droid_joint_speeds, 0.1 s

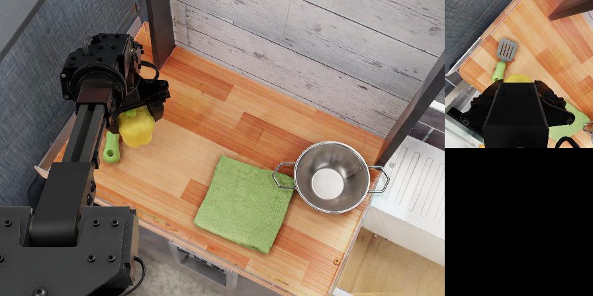R joints 27 14 18 2 57 -21, 283 148 81, -1 0 -100, 73 -68 -1, 43. Camera 64 -88 766, 32 16 -93, 46 -89 0

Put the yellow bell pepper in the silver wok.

[-0.06, -0.03, 0.02, 0.00, 0.00, -0.04, 0.40]
